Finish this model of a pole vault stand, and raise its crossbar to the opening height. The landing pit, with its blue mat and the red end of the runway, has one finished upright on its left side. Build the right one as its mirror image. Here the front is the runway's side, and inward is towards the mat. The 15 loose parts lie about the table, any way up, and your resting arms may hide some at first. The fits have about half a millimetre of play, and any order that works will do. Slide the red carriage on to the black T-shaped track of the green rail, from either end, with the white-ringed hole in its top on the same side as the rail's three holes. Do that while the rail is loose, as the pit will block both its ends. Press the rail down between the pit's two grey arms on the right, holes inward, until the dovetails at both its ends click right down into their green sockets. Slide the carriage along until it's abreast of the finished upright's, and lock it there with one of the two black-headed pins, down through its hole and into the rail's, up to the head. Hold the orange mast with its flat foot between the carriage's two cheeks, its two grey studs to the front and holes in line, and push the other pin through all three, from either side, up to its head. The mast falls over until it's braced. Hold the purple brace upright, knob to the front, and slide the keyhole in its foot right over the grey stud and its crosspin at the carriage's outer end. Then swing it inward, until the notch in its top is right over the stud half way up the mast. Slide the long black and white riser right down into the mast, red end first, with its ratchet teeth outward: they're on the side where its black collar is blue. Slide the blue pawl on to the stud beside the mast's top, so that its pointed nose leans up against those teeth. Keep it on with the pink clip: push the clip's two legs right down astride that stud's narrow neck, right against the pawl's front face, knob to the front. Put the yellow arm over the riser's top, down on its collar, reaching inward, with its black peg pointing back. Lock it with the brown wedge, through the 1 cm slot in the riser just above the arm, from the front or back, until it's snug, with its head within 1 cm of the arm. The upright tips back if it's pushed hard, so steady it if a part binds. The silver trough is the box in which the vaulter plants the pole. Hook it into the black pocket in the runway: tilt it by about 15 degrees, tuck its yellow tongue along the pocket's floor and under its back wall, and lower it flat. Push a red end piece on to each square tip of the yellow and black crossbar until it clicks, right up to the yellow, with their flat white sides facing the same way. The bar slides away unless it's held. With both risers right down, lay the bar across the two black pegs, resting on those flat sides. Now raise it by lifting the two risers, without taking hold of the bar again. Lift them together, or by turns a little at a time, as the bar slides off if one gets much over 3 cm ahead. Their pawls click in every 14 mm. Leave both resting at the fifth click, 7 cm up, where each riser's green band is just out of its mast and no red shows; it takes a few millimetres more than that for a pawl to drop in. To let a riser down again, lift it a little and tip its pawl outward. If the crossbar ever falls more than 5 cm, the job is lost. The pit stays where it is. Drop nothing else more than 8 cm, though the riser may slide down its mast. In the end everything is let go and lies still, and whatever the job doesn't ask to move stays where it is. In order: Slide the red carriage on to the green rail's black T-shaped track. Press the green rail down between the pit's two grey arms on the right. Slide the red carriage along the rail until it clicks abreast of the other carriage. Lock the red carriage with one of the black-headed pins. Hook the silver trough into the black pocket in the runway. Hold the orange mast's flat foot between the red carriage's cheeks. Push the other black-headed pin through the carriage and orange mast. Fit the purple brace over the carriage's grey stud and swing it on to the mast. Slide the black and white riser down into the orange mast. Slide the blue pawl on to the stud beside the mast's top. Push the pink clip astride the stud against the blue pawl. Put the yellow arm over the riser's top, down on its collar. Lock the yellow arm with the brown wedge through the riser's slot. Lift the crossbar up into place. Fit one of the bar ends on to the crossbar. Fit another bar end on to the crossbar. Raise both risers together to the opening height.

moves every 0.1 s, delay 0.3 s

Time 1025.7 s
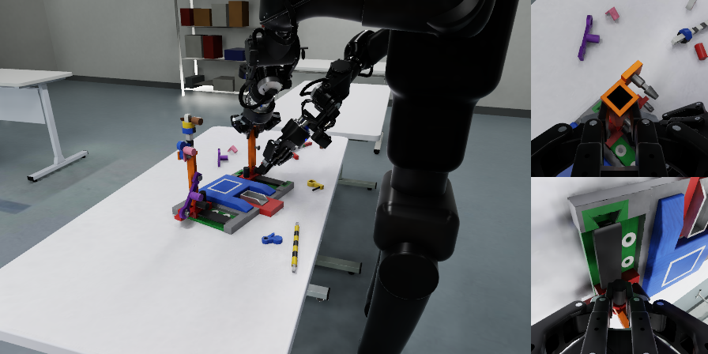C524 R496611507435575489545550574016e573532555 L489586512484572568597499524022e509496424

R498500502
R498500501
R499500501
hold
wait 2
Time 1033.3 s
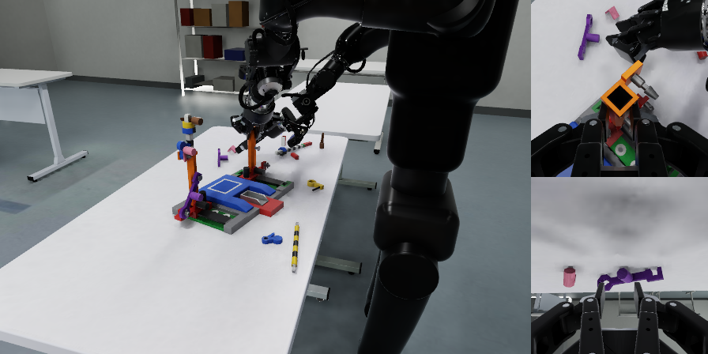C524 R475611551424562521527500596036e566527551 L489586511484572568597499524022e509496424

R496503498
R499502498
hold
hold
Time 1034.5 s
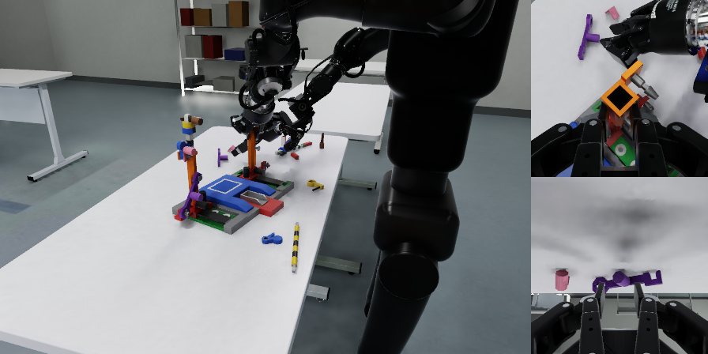C524 R472613551424561521526499597036e565530547 L489586511484572568597499524022e509496424

R496503500
R495504500
R494504501
R495504500
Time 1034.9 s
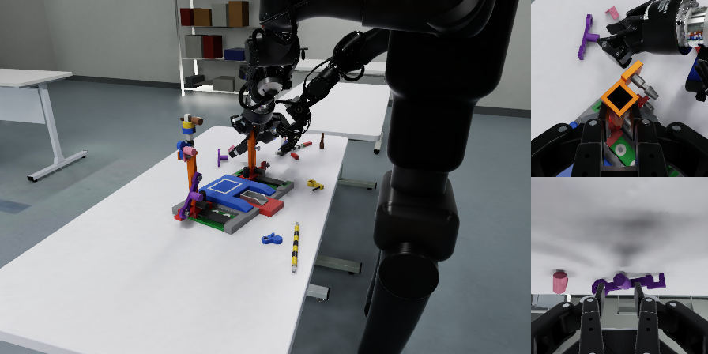C524 R470615552424561522526499597036e564532545 L489586511484572568597499524022e509496424

R496504499
R495504500
R495504500
R497503500
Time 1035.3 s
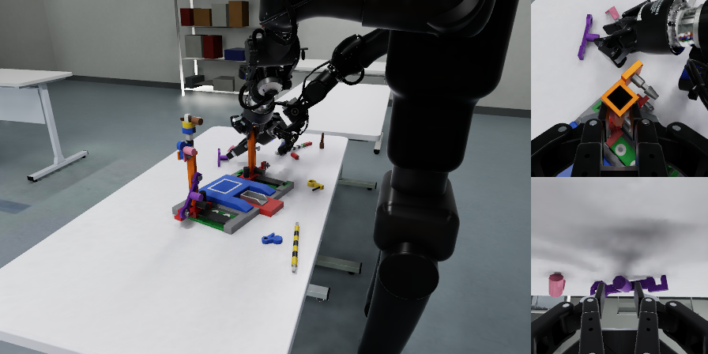C524 R468616553424561522526499597036e563534541 L489586511484572568597499524022e509496424

R498503499
R497502500
R497503500
R497503500
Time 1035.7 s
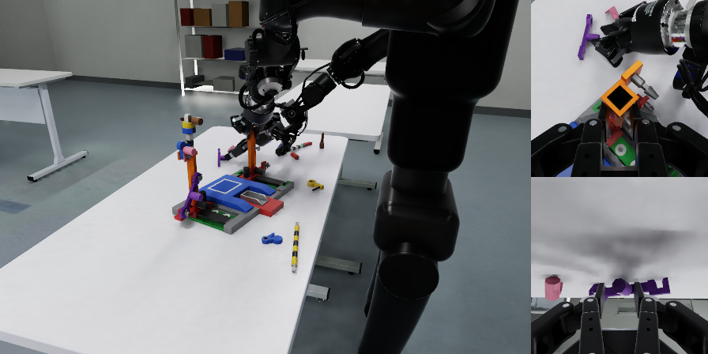C524 R467617553424561522526498597036e563536538 L489586511484572568597499524022e509496424

R498503499
R498503499
R497503499
R498502499
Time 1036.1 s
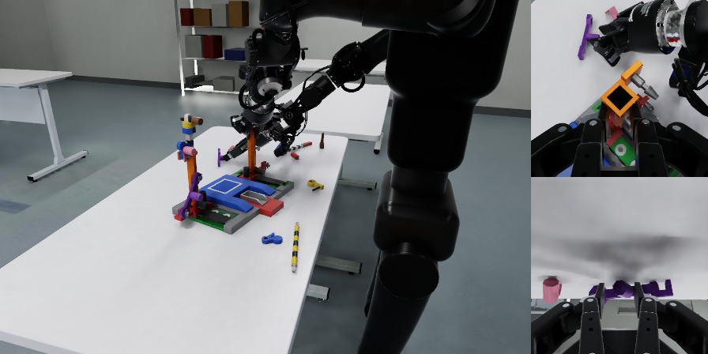C524 R465618553424561522526498597036e562538534 L489586511484572568597499524022e509496424

R500501498
hold
hold
R499499502
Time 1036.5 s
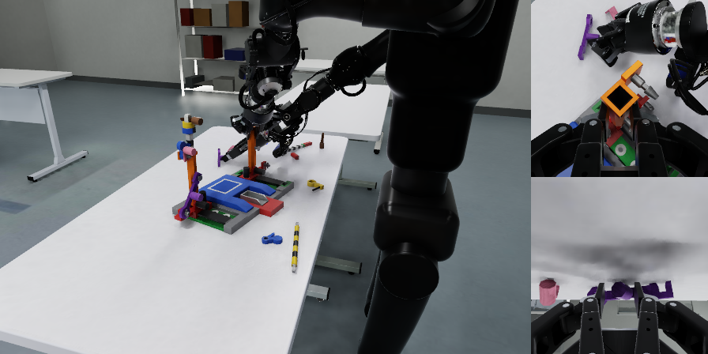C524 R465619553424561521526499597036e562540531 L489586511484572568597499524022e509496424

R499499501
R500501498
hold
hold
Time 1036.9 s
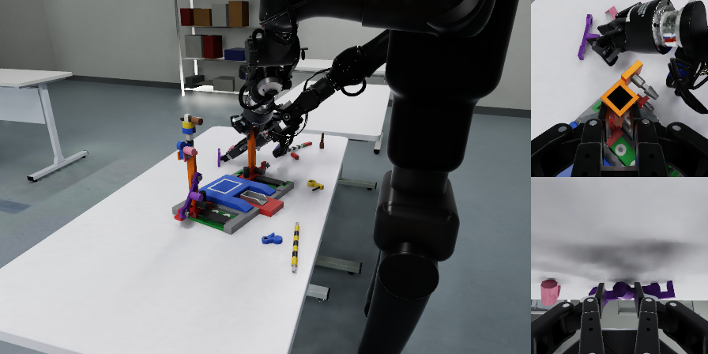C524 R465619554424561522527499596036e562540531 L489586511484572568597499524022e509496424

hold
R501500500500500500475
R500500500501500500475
R499499502501501500485
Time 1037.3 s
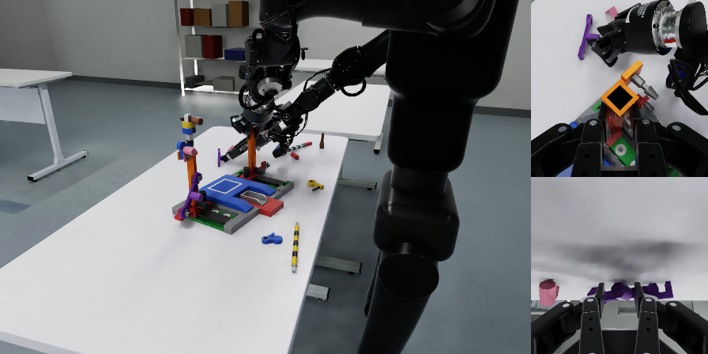C524 R465619553424561522526499596036e562540531 L489586511484572568597499524022e509496424

R500500499500500500491
R501501498500500500491
R500499503501501500491
R499499501
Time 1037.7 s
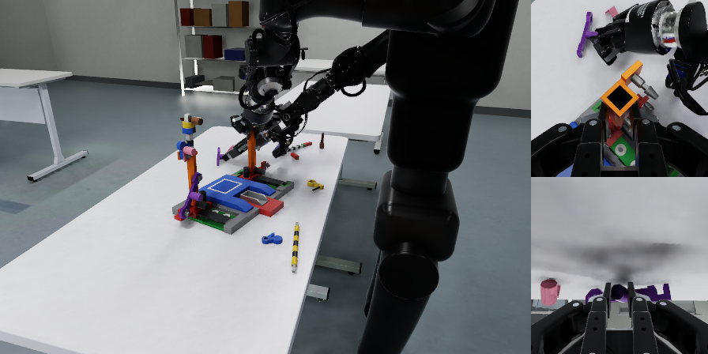C524 R465619552424561521526499596021e562540530 L489586511484572568597499524022e509496424

hold
hold
hold
hold
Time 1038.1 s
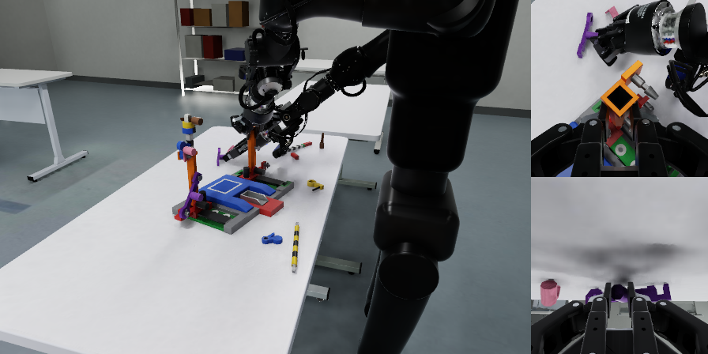C524 R465619553424561523527498596021e562540531 L489586511484572568597499524022e509496424

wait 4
R502499500
R503499500
R504498502
R505498502
R506499501500502501490
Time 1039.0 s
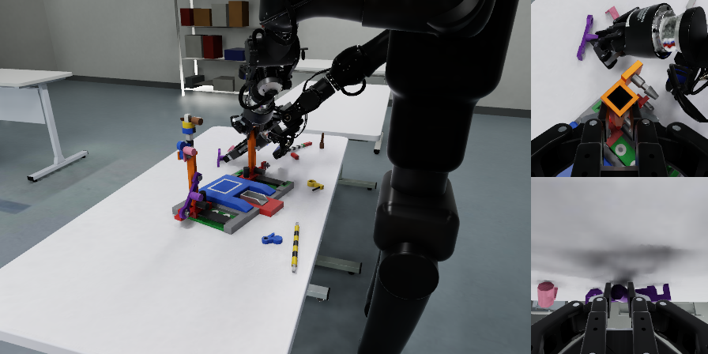C524 R465619552424561522527498596021e562539532 L489586511484572568597499524022e509496424

R507498501500504501490
R505499500499504500490
R504499500499504500490
R506498500500505500490
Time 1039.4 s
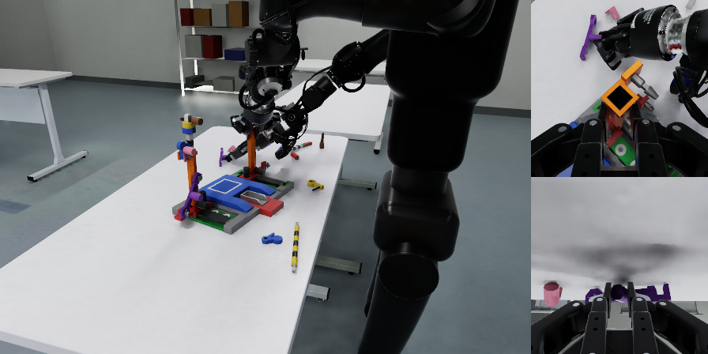C524 R468619552424561525530498595021e563537536 L489586511484572568597499524022e509496424

R506499498500505500490
R506499499500505500490
R506499498500505500490
R505499498499504501490
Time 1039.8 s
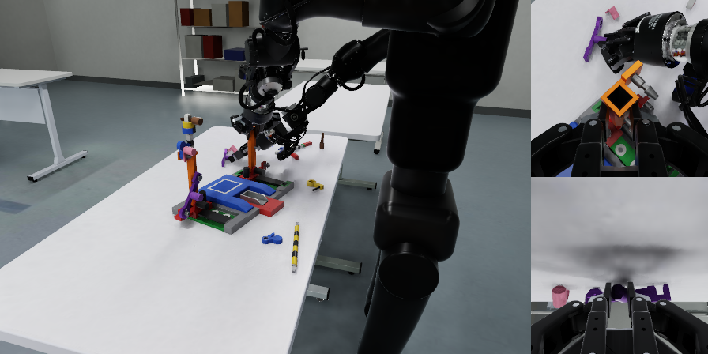C524 R470619552427561530536498593020e563537538 L489586511484572568597499524022e509496424

R505499498499504501490
R507500499500505500490
R505500499500504500490
R503500497499503500490
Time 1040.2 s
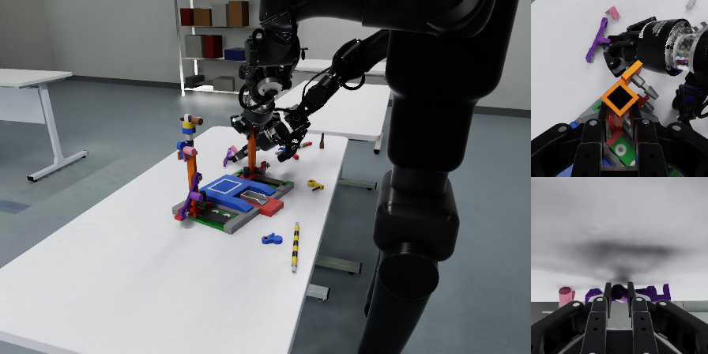C524 R473618551428561535542498591020e563536538 L489586511484572568597499524022e509496424

R501500498
hold
hold
hold
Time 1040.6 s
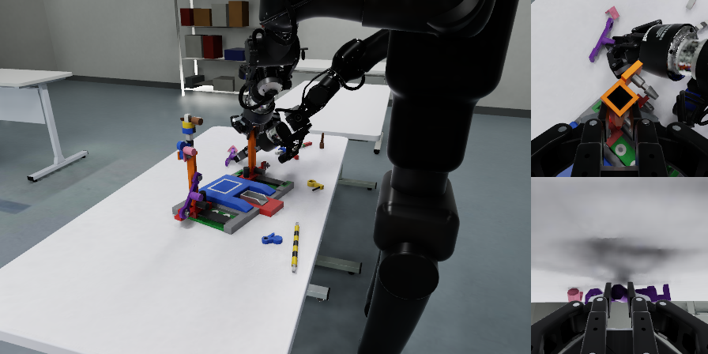C524 R475619551430561538546498589020e563536538 L489586511484572568597499524022e509496424

R499500499500500500516
R500500499500500500516
R500500499500500500512
hold
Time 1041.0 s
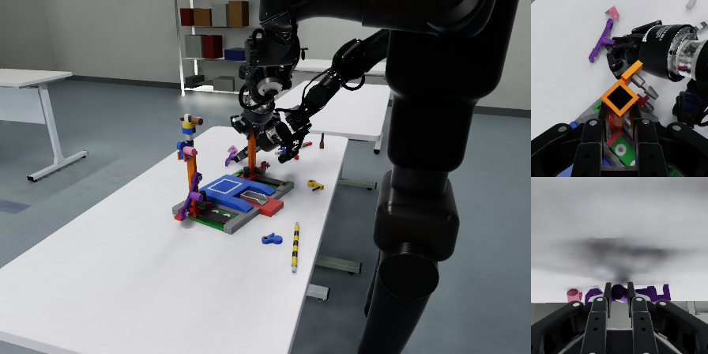C524 R474619551430561538547498588024e563536538 L489586511484572568597499524022e509496424

hold
hold
hold
hold
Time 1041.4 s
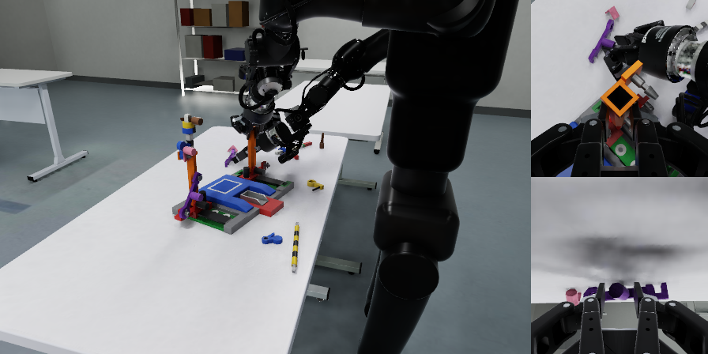C524 R474619551430561538547498588035e563536538 L489586511484572568597499524022e509496424

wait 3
R500499500500496500500
R500499500501492499500
R501499504503492499500
R501499503503492499500
R502499501502492499500
R502499503502492499500
R501499503502491499500
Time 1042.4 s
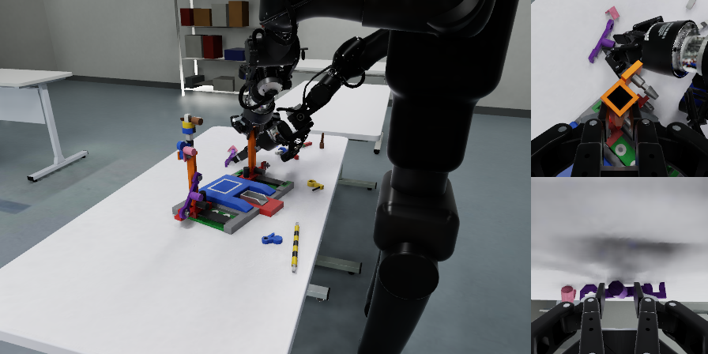C524 R474618550427561531536496593035e564535541 L489586511484572568597499524022e509496424

R501499503502491499500
R502499503502492499500
R502499503502492499500
R500501503501495499500
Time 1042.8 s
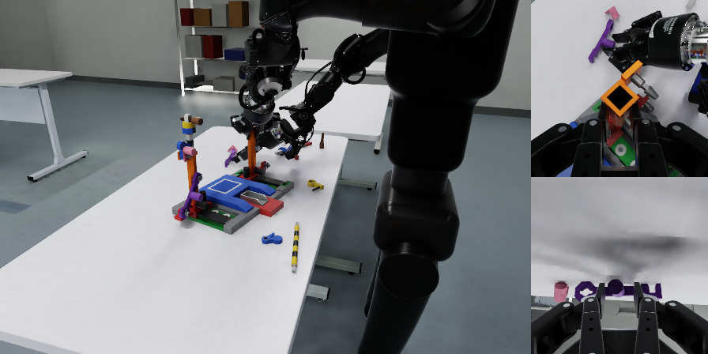C524 R474618550424561523523493597035e565533545 L489586511484572568597499524022e509496424

R498502503
R497503502
R498505499
R500504499
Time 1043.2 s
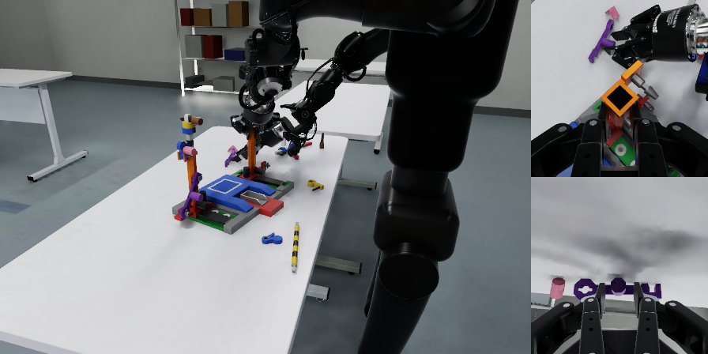C524 R474617551423561519517491598035e565532546 L489586511484572568597499524022e509496424

R501503498
R501502499
R501502499
R501502499
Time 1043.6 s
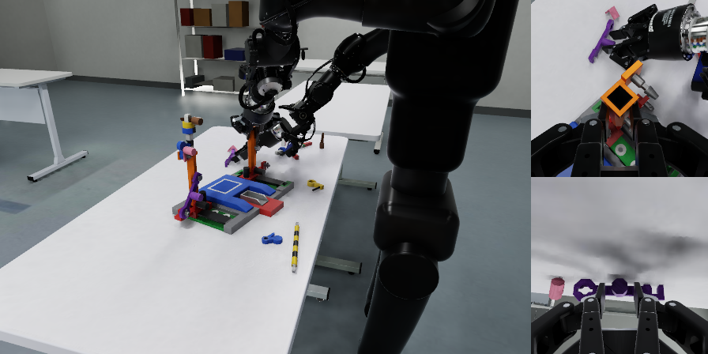C524 R473618551423561518516491598035e565533545 L489586511484572568597499524022e509496424

R502502499
hold
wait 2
R500500501501501500464
R500500501501501500464
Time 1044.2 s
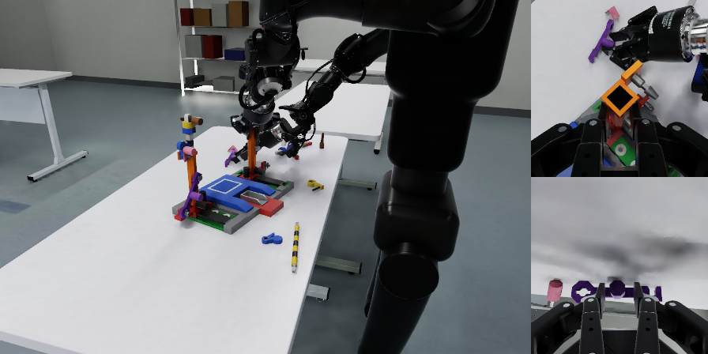C524 R473618551423561518516492598035e565533545 L489586511484572568597499524022e509496424

R500500499500500500478
R500500500500500500484
R500500500500500500484
R500500500500500500484
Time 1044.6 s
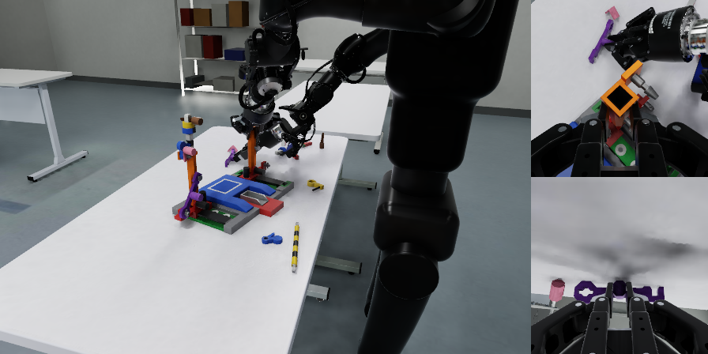C524 R473618551423561519517491598017e565532546 L489586511484572568597499524022e509496424

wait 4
R500488500
R500476500
R509464505496501502490
R521461506491502504490
R530464509487503505490
R534469509484503506490
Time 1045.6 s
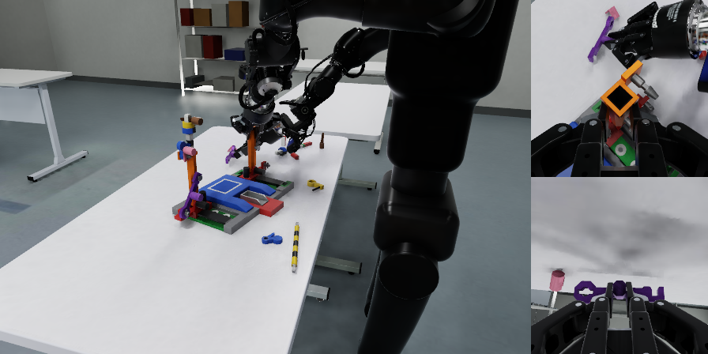C524 R475611549423562517517494598017e567526552 L489586511484572568597499524022e509496424

R535474507484504506490
R534479506484505505490
R531482501483504505490e541495521
R530484501484504506490e541498517
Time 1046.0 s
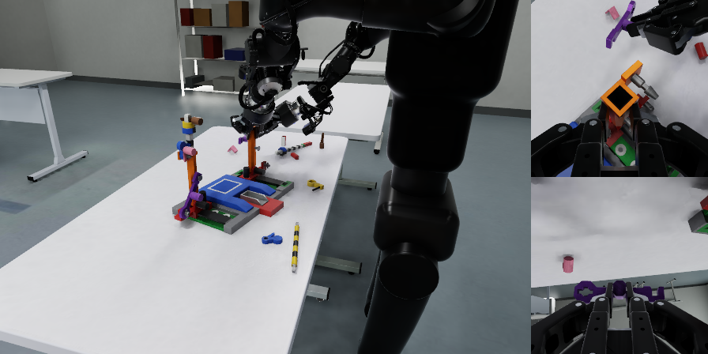C524 R488598550418558506519518596017e579517565 L489586511484572568597499524022e509496424

R530489499484504505490
R528491497483503504490
R523491494483503505490
R522494494484504505490
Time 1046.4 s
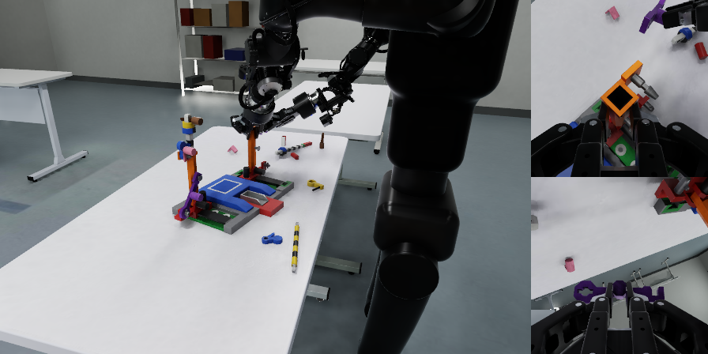C524 R500591548414551496521543588017e593515572 L489586511484572568597499524022e509496424

R520497490484503505490
R518499488484503505490
R515501486483503505490
R513503484483503505490
